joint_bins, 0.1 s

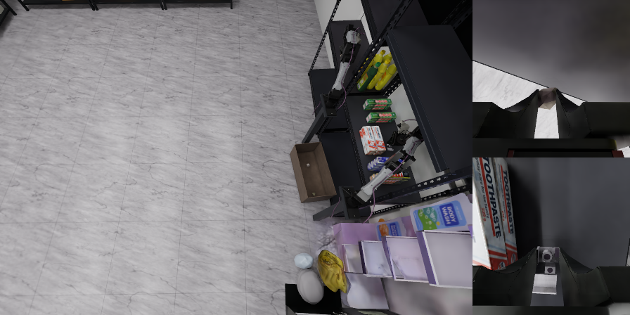R joints 44 143 130 -53 -26 -36, 358 28 51, -4 57 -82, 100 -4 -7, 30. L joints 75 134 125 -65 24 50, 175 866 83, 45 12 -88, 35 -93 5, 23. Camera -775 -710 1487, 0 40 -92, 100 -1 0

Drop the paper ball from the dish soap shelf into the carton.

128 127 128 129 128 128 70 128 128 129 128 128 128 49
